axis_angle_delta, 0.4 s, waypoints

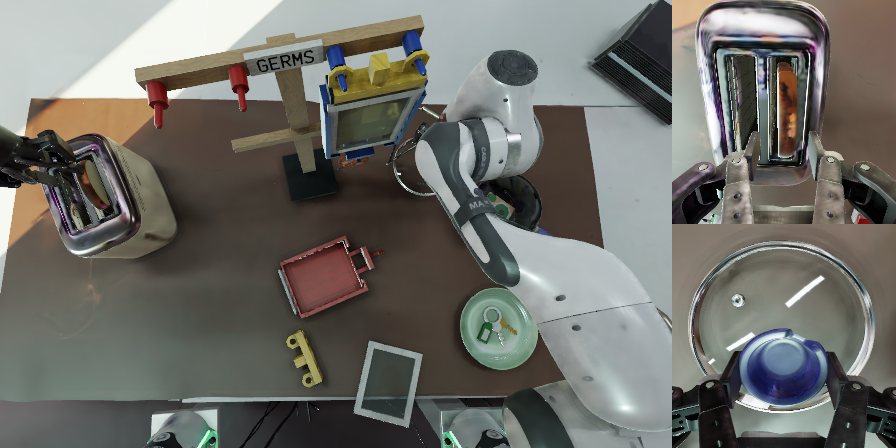R 741 -253 71, 0 0 -100, -67 -75 0, 64. L 635 490 257, 0 1 -100, 47 -88 -1, 46. Camera 470 4 763, 15 -2 -99, 0 -100 2

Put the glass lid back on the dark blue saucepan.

right position: -1.8 -2.7 10.3; rotation: -0.67 0.04 -0.74 0.3; gripper: 2.3
left position: 0.0 0.0 0.0; rotation: 0.46 -0.13 -0.88 0.4; gripper: 4.6
